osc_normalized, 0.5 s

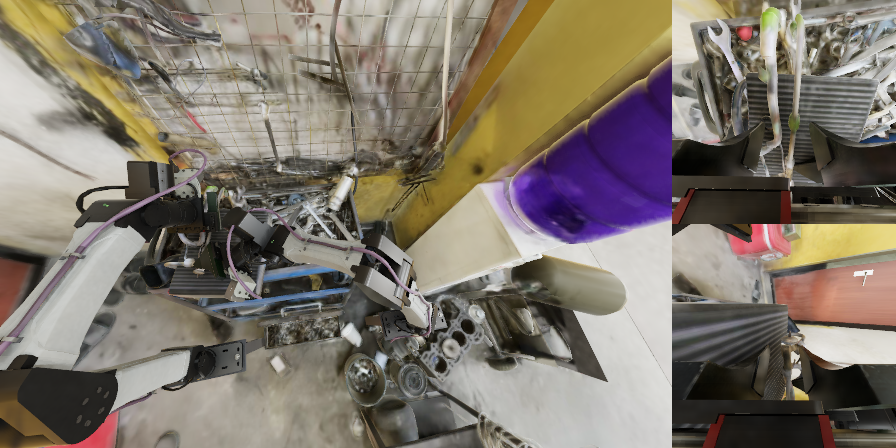R 227 259 156, -38 86 -35, 8 41 91, 47. L 351 264 163, 49 -9 -87, -12 -99 3, 72. Camera 50 -6 731, 40 -15 -90, -17 -98 8

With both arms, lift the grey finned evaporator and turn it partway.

[-0.026, 0.065, -0.024, 0.000, 0.000, 0.000, -0.06, 0.010, -0.001, -0.080, 0.000, 0.000, 0.000, -0.63]
